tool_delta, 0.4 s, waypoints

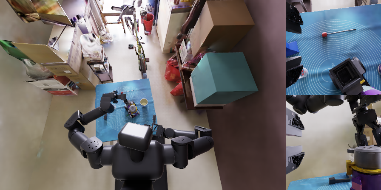R -108 1063 125, -97 7 24, 7 100 -3, 20. L -269 1114 399, 2 94 33, 2 33 -94, 48. Camera 1341, -1 94 35, 100 1 0

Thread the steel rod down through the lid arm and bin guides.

R500500500500500500501 L483478551502496448499
